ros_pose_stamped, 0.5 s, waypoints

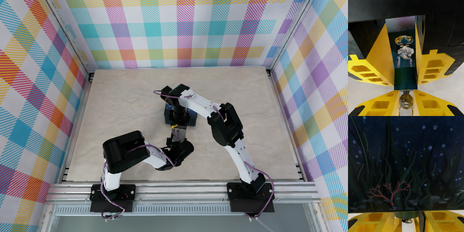R 304 4 64, -14 2 -99, -14 -99 0, 24. L 275 7 58, 93 -10 -36, -14 -99 -9, 13. Camera -165 9 966, 51 2 -86, -1 -100 -3
right_pose: {position: {x: 0.3039, y: 0.0039, z: 0.0636}, orientation: {x: -0.995, y: 0.070, z: 0.072, w: 0.005}}
right_gripper: {position: 0.0239}
left_pose: {position: {x: 0.2753, y: 0.0070, z: 0.0577}, orientation: {x: 0.821, y: -0.083, z: 0.565, w: 0.002}}
left_gripper: {position: 0.0127}

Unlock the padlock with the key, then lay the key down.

right_pose: {position: {x: 0.3053, y: 0.0028, z: 0.0642}, orientation: {x: -0.995, y: 0.070, z: 0.070, w: 0.002}}
right_gripper: {position: 0.0077}
left_pose: {position: {x: 0.2521, y: 0.0123, z: 0.0538}, orientation: {x: 0.828, y: -0.068, z: 0.555, w: 0.034}}
left_gripper: {position: 0.0000}
